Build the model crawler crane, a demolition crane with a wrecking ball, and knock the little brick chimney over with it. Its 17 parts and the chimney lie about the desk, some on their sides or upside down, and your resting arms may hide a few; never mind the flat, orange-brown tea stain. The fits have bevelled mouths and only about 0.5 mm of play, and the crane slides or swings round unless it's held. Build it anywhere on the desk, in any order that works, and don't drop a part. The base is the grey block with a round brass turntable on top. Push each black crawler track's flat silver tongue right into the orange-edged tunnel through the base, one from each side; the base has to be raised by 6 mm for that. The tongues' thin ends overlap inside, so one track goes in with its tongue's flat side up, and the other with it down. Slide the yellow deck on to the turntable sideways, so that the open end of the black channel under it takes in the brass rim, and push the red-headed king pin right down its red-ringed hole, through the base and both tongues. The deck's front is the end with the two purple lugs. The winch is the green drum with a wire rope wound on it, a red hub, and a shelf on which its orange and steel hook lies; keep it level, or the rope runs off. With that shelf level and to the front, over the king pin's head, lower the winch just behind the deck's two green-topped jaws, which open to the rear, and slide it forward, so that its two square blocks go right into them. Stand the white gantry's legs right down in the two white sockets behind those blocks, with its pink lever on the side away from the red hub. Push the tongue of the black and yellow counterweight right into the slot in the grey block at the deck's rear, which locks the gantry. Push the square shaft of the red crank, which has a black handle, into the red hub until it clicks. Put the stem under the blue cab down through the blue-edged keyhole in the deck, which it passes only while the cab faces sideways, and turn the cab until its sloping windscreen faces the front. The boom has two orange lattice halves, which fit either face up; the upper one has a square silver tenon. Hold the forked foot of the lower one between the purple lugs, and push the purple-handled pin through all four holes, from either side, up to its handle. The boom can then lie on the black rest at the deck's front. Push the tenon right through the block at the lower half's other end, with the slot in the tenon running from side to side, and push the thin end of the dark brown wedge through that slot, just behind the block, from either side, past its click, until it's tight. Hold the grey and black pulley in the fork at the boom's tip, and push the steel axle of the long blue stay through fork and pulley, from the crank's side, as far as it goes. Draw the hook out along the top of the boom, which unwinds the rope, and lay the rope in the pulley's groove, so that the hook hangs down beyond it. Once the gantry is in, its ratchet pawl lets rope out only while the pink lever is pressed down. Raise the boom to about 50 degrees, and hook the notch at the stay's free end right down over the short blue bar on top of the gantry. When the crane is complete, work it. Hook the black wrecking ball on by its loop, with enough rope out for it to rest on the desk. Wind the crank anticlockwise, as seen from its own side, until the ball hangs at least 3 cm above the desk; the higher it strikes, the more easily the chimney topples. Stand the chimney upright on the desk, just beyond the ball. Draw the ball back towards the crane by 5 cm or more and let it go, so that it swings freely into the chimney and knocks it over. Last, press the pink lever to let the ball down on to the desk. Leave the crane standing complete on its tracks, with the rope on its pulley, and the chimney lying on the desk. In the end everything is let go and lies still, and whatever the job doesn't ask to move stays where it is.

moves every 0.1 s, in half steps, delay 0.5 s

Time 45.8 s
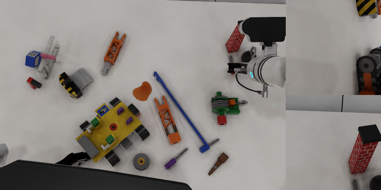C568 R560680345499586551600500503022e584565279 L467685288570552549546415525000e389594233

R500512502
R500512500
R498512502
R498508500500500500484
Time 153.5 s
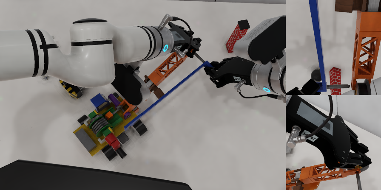C568 R536653331456576548575502566014e586539279 L527647346556567548435499576017e439565286

hold
hold
R496502502500502500490
R492502503500504500490
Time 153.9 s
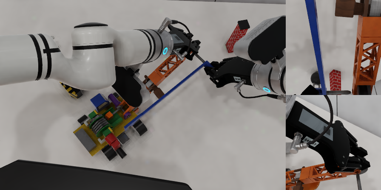C568 R536653331456576548575502566014e586539279 L527649346556567548435499576017e440566285

R491500505
R489500509
R493500509
R493500507
R493500507
R493498507
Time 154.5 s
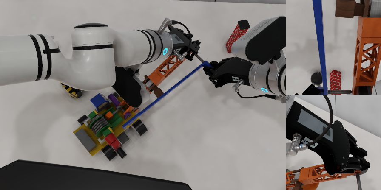C568 R535654331457576549576502565014e585539280 L527649346556567548435499576017e440566285

R493500507
R491500509
R493500507
R493500507
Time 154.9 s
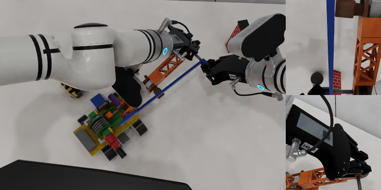C568 R534654333457576549576502565014e584540281 L527649346556567549435498576017e440566285

R493500509
R493500507
R493500507
R493500509
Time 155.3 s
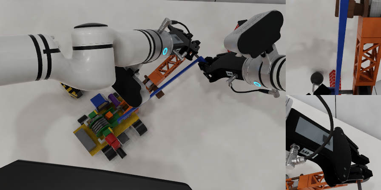C568 R533654334457576549576502565014e583540281 L527649346556567549435499576017e440566285

R493500507
R493500507
R493500509 L500500498
R495500507 L500500498
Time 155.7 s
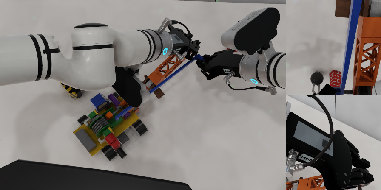C568 R532654335457576549576502565014e582540282 L527649346556567549435499576017e440566285

R495500505 L502500498
R493500507 L504500498
R493500507 L503500496
R493500507 L505500493
